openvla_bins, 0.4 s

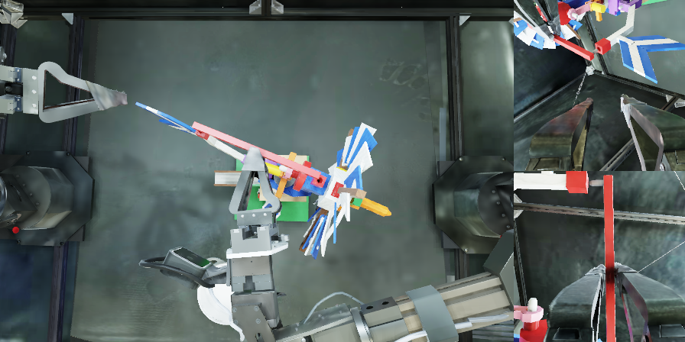R -1 -15 371, -11 -98 17, -12 -16 -98, 7. L -159 -81 345, 82 6 57, -54 -24 81, 25. Camera 694, -2 -9 -100

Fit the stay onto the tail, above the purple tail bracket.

129 129 132 128 128 128 0 128 128 128 128 128 128 106
